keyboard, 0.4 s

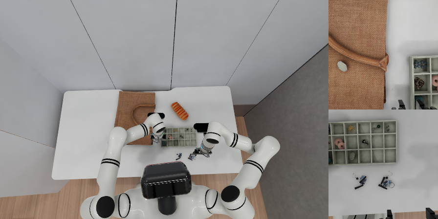R 208 1122 153, 1 99 -11, 100 0 4, 59. L -35 1229 261, -2 100 0, 100 2 0, 24. Camera 1303, 0 94 35, 100 0 0

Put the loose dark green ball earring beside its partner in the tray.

L> a55 r5 w19 e3 j1 x1
